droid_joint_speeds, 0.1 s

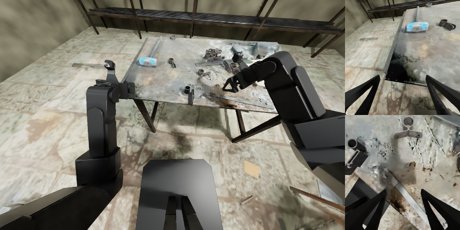R joints -29 38 19 -102 -50 7 88, 573 -253 77, 39 25 -89, 54 -84 0, 76. L joints 10 -12 3 116 5 -2 -70, 569 269 87, 83 8 -56, 0 -99 -15, 99. Torso joints 100. Base. Camera 218 28 420, 49 1 -87, -1 -100 -1

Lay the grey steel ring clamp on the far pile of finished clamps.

[0.00, 0.00, 0.00, 0.00, 0.00, 0.00, 0.00, 0.24, 0.00, 0.00, 0.00, 0.00, 0.00, 0.00, 0.00, 0.01, 0.000, 0.051, 0.001, 0.04]
